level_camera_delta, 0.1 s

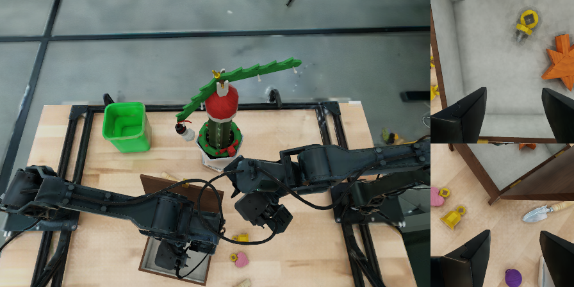R 73 641 125, -46 88 -11, -64 -24 73, 42. L -70 719 47, 6 99 -13, -96 10 27, 45. Camera 843, 1 91 41, 100 -1 0

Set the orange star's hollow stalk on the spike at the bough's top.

R511535479494527487505 L469499505509528502501
